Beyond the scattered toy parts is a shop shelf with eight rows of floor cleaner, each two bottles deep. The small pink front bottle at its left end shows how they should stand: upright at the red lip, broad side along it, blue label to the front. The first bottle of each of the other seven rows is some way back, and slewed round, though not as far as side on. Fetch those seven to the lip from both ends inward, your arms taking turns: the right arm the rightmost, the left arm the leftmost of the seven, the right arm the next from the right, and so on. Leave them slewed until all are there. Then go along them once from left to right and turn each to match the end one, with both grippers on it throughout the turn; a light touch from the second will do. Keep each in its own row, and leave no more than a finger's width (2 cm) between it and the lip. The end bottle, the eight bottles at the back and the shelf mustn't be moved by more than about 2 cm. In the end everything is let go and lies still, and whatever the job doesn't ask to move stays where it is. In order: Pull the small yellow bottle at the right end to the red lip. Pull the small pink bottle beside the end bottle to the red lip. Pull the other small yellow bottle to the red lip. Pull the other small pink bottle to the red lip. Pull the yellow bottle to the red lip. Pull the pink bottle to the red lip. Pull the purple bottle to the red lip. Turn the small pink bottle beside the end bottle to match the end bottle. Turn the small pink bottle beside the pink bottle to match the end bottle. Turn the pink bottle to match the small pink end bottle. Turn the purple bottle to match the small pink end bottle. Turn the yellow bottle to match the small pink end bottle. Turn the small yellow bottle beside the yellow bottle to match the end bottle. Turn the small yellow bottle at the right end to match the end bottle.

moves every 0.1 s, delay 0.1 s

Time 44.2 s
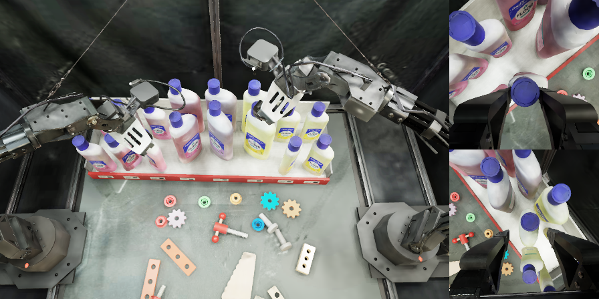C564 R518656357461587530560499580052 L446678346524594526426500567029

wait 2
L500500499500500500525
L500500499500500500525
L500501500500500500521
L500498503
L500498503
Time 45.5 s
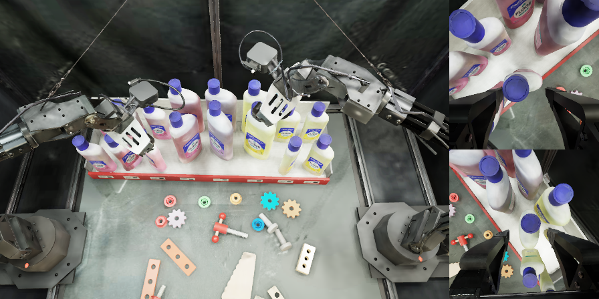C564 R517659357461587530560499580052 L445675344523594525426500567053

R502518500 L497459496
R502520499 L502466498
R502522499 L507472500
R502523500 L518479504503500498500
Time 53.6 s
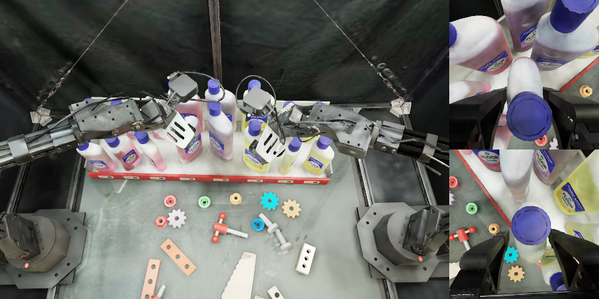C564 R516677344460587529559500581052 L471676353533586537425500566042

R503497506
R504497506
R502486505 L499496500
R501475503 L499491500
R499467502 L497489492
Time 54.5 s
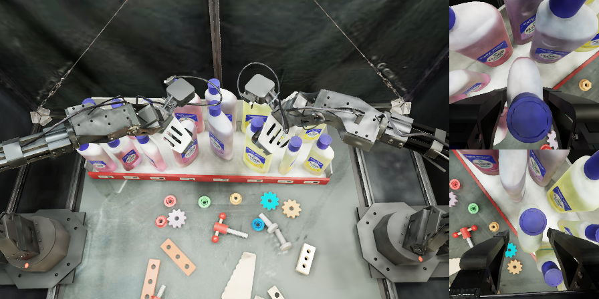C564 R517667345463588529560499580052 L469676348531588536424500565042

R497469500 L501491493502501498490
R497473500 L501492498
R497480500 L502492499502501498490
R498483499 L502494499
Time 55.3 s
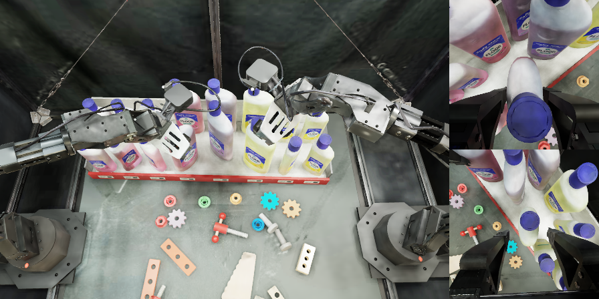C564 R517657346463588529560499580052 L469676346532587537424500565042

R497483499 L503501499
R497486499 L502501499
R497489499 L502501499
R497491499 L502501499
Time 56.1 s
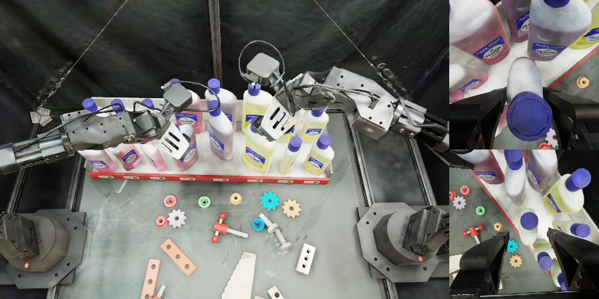C564 R517654346462588529560499580052 L469676346533587538424500565042

R498496498 L502501498
R499497499 L502501499
R500498500
hold
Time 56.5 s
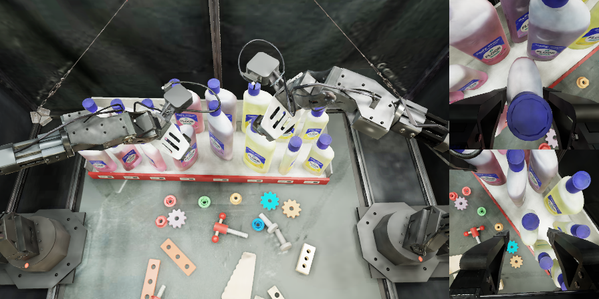C564 R517653345461587529560500580052 L469676346533586538425500566042

hold
hold
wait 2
L500500499500500500514
L500500500500500500512
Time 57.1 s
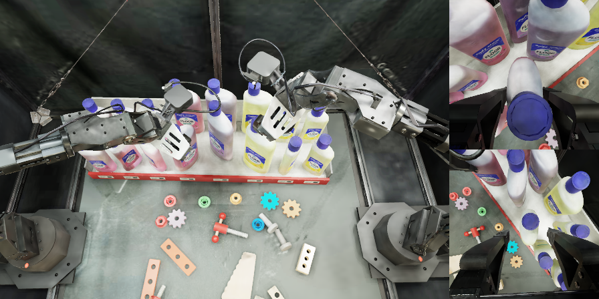C564 R517652345461587530560500580052 L469676346533586538425500566042

L500500500500500500511
L499498502
L498498502
L498498502
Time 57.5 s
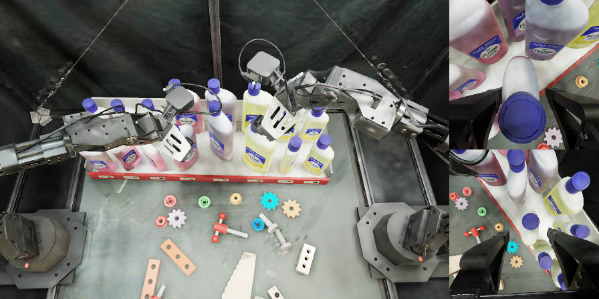C564 R517652345461587530559500580052 L470677345533587537425500566052

L498498502
R494501503499502498500 L499485502500501500500
R489502506498503497500 L499471501
R486504507497503497500 L500458502500502499500
R487506507497503497500 L501450502500503499500
R488506506497504497500 L501451503500503499500
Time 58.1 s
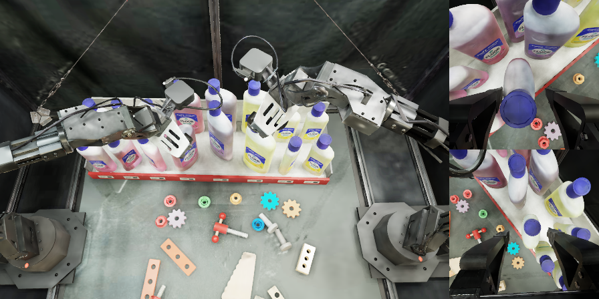C564 R514652347463588529561500579052 L469670345532588536427499568053

R486506507496505496500 L496458503500502499500
R483506509496505496500 L493466502500502499500
R482506510496505495500 L488474503500503499500
R482507510496505495500 L484481503499505499500
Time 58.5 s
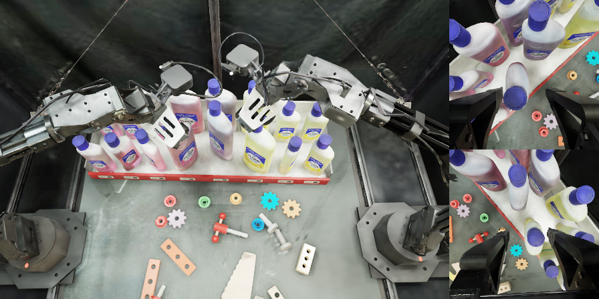C564 R509652349467590528564500577052 L469660344532589534429499571053

R483505509497505496500 L474491503499506500500
R485506508497505496500 L465501501498508501500
R488504507497504497500 L464505500498507502500
R489504506497504497500 L463508500498507502500
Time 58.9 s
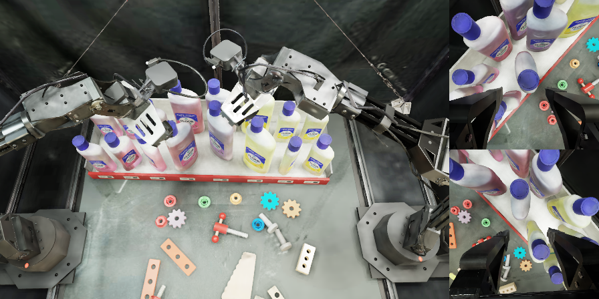C564 R503654352473593526568500573052 L460658344534590529437499578053

R488503506497504497500 L462510499498507501500
R489504506497504497500 L461511499498507501500
R489504506497504497500 L461511499498507502500
R489504506497504498500 L462512499497508502500
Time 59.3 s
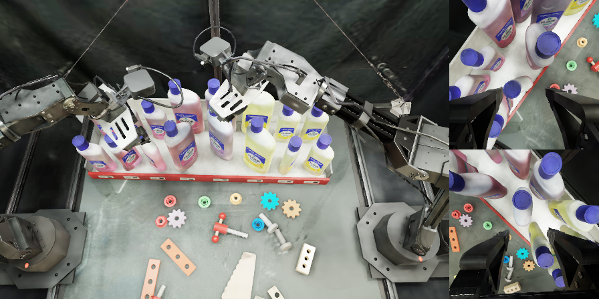C564 R499654354476594524571500571052 L448661343534591524444499583053

R489503505498503498500 L464512498497508502500
R493502504498503498500 L474509500497504501500
R494501504498503498500 L479507499498503501500
R495502503499502498500 L481507498498503501500
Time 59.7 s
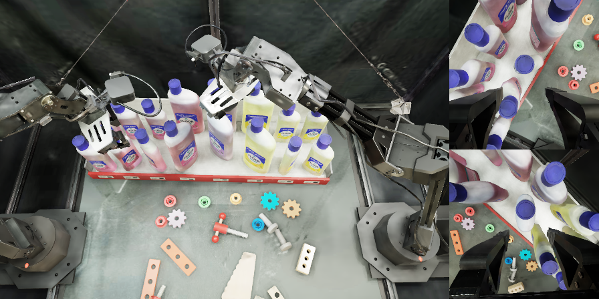C564 R495655356479595522573500568052 L436665343533592519453499588053

R495503502499502499500 L482507499498503501500
R496502503 L484506499498503501500
R496501501499502499500 L487505499498502501500
R498501502 L489504500
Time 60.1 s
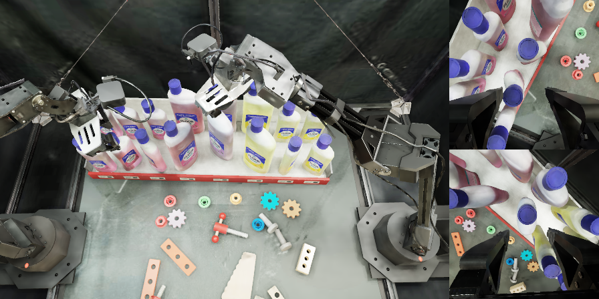C564 R493656357481596522574500567052 L430667342532593516458499591053

R498501502 L490504500498501500500
R497500501499502499500 L491504500498502500500
R498501501 L491504500
R498502500 L491503500499501501500
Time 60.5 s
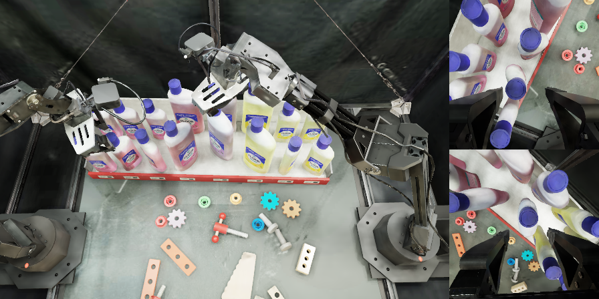C564 R492656357482596521575500567052 L427668342532594515460499592053

L495503499
L498502500
L498502500
hold
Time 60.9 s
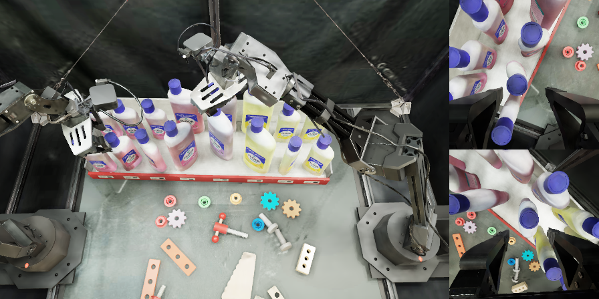C564 R492656357482596521575500566052 L426669342532594514461499592053

hold
hold
hold
hold
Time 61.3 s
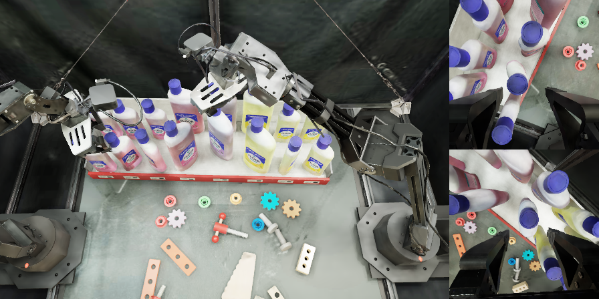C564 R492656357482596521575500566052 L425669342532594514461499592053

hold
hold
R501515500496501496500
R501528499493501493500
R502532499492501492500
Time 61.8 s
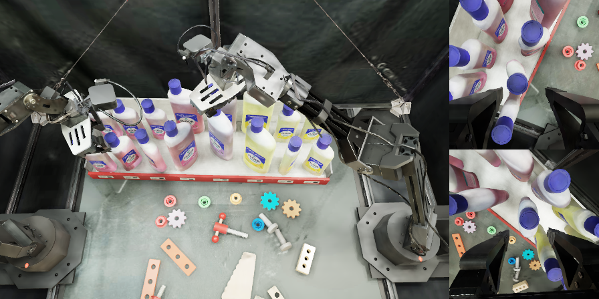C564 R492659357485597519576499565052 L425669342532594514461500592053

R502527502495501496500
R503522503
R504521505
R505513504
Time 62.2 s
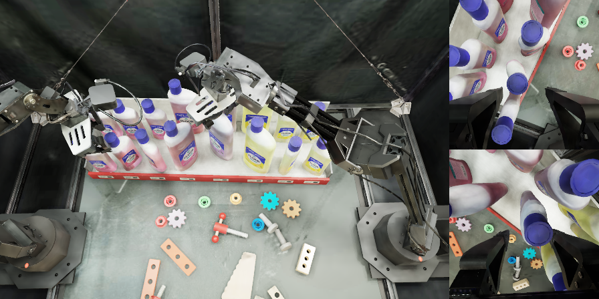C564 R491670356491599513575498566052 L425669342532594514461500592053

R505506503
R505504502
R505503502
R504502501
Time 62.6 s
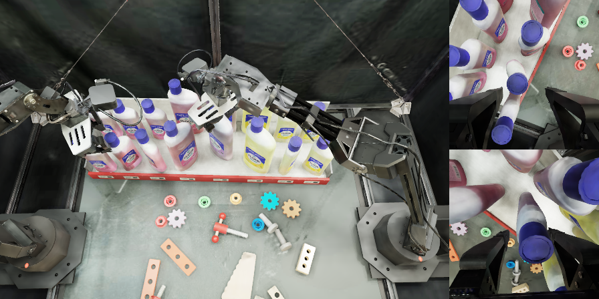C564 R491675357491599513576498565053 L425669342532594514461500592053

R505501501
R505502501
R504498502
R504496502
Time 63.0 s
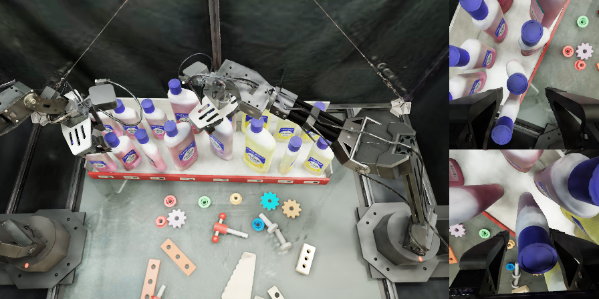C564 R491677357491599513576498565053 L425669342532594514461500592053

R504494502
R504494502
R505494502
R505494502
R503495501
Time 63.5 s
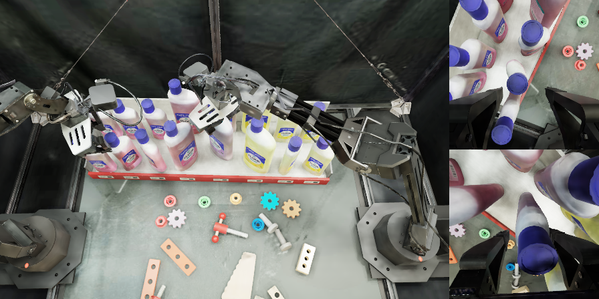C564 R492677357491599513576498565053 L425669342532594514461500592053

R502497501
R501498501
hold
hold
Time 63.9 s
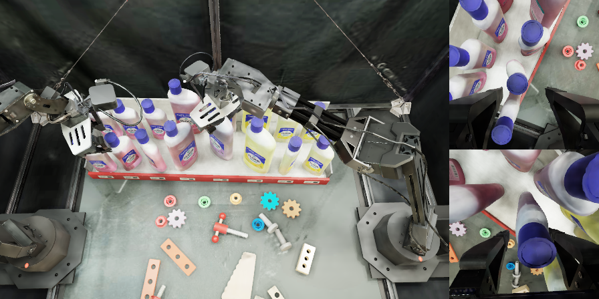C564 R492676357490599513576499565053 L425669342532594514461500592053

hold
hold
hold
R501501500500500500460
R501499500500500500460
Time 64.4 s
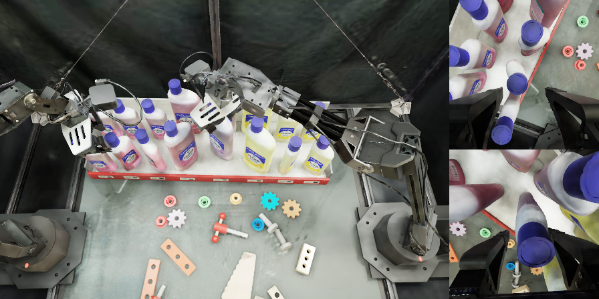C564 R492676357490599513576499565048 L425669342532594514461500592053

R500499499500500500460
R500500500500500500460
R499500500500500500460
R500495500
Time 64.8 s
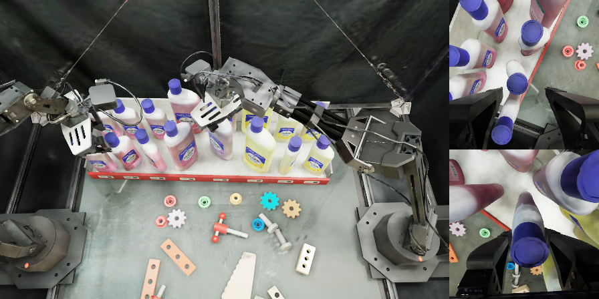C564 R492676357490599513576499565042 L425669342532594514461500592053

R500491499
R499490489
R496490482
R495490479
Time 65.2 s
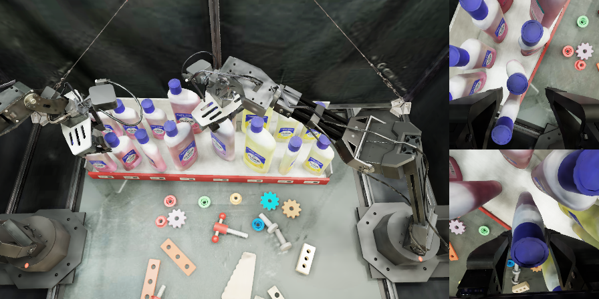C564 R494676356492599512577498564042 L425669342532594514461500592053

R495489477502498502490
R495490478502498502490
R496491483502498502490
R498491488501499502490
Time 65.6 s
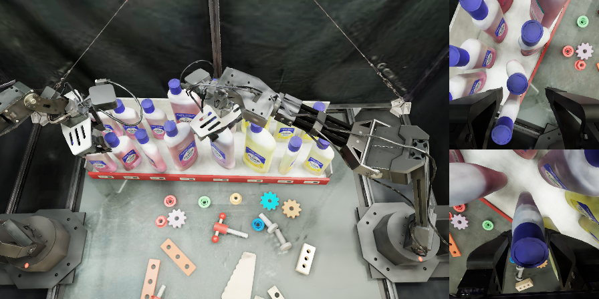C564 R493676349493599512577498564042 L425669342532594514461500592053

R498492493
R497493496501499503490
R497496497502499503490
R497499496501499503490
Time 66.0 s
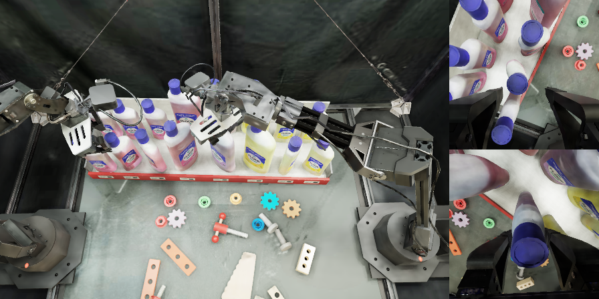C564 R493676348493599512577498564042 L425669342532594514461500592053

R497501497
R497502496
R496502497
R496501497
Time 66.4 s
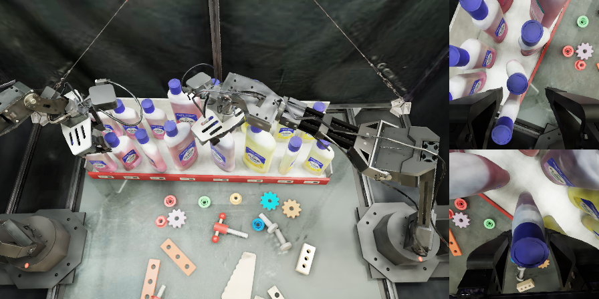C564 R493676348491599513577499564042 L425669342532594514461500592053

R496502498
R496502497
R497502497
R497502497
R497501497
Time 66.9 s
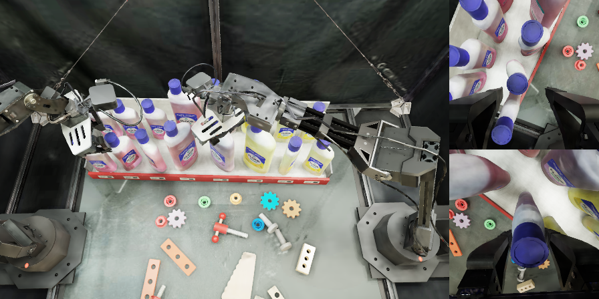C564 R493676348490599513577499564042 L425669342532594514461500592053

R498501497
R499501498
R498502498
R499501498
R499501498
hold
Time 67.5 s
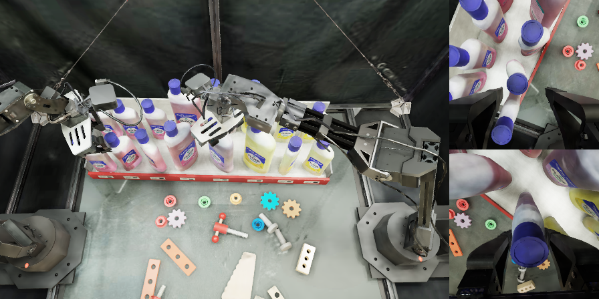C564 R493676347490599514576499565042 L425669342532594514461500592053

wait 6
R500501500500500499514
R500501500500500500512
R500501500500500500510
R500500502
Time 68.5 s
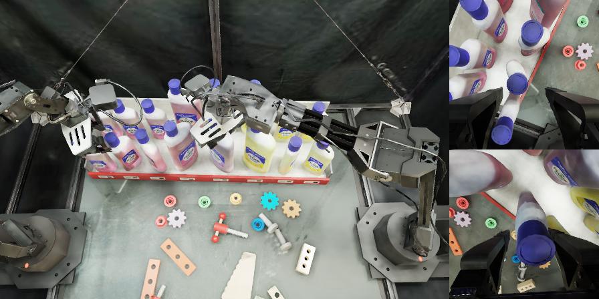C564 R492676346490599513576499565052 L425669342532594514461500592053

R501500504
R501500504
R501500503
R501486503503498500500 L501501501
R501473503506495500500 L501502500
R499461502508492500500 L501502500
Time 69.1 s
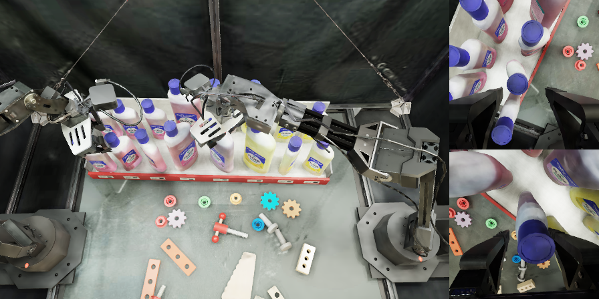C564 R493674347490598514576498565052 L425669342532594514461500592053

R498455498509491501500 L501503500
R498458497509492501500 L501504499
R494468495510491500500 L501504499
R491474493511490500500 L501505499
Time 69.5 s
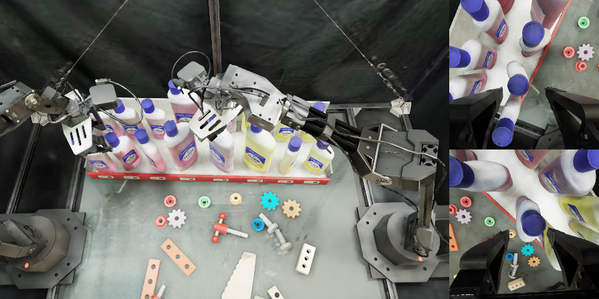C564 R492662347488597523569492572052 L425669342532594514460500592053

R484485487514488499500 L500505499
R478493483516487498500 L500506499
R473499481518485498500 L501506499
R471501480518485499500 L501505499
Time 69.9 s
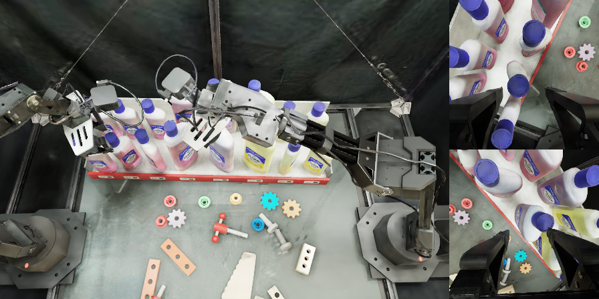C564 R486657342484592537559479578052 L426671342532594514460500592053

R472504481518485498500 L501505499
R473506481518486497500 L501506498
R473509483518486497500 L501506498
R474509485518486497500 L501505498
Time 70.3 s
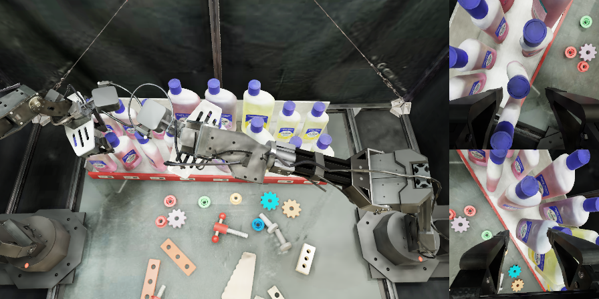C564 R476657335477582552545462581052 L426672342532594514460500592053

R473511488519485497500 L501505498
R473511490519485497500 L502505499
R473513492519485497500 L502505498
R473515494519486497500 L502505498
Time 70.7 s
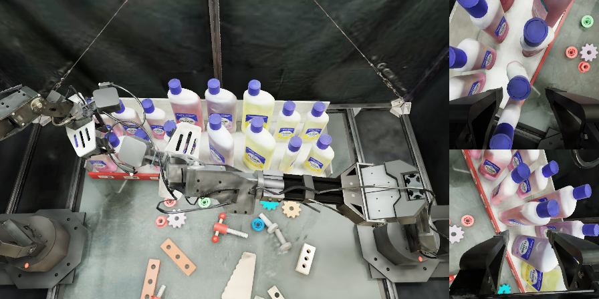C564 R466660330467570564531444577052 L426673343532594514460499592053

R473517497519486497500 L502506498
R473518499519486497500 L501505497
R473518502519486497500 L502505498
R472519504519486497500 L502505497
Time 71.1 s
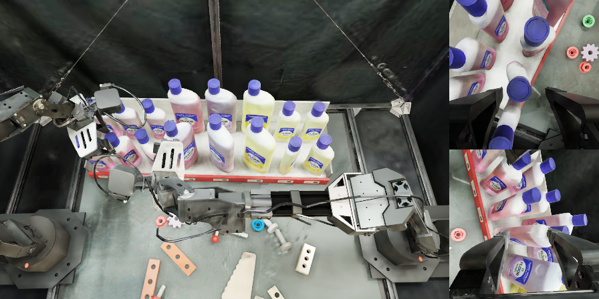C564 R457664329459557571519430569052 L426674343532594514460500591053

R472521504519485497500 L502505498
R473521505519485497500 L502505498
R474521506519486497500 L502506497
R474521508518487498500 L502506497
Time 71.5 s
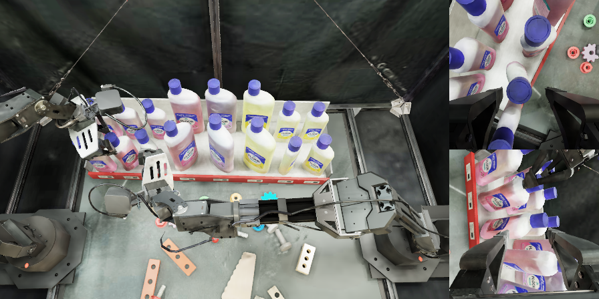C564 R446672330445540573505414551052 L426675343532594515460499591053

R474521510518487498500 L502505497
R474522511518487498500 L502505498
R477520513517488498500 L502504498
R481515512515490499500 L502504497
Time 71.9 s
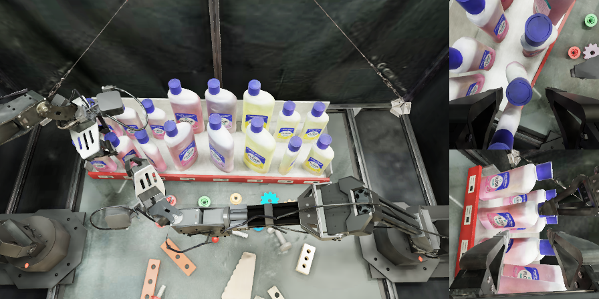C564 R435680330433526569496405532052 L426676343532594515459499591053

R484508510512492500500 L502504497
R490501508508495501500 L502504497
R491498507507496501500 L502503497
R492499508506497501500 L502503497
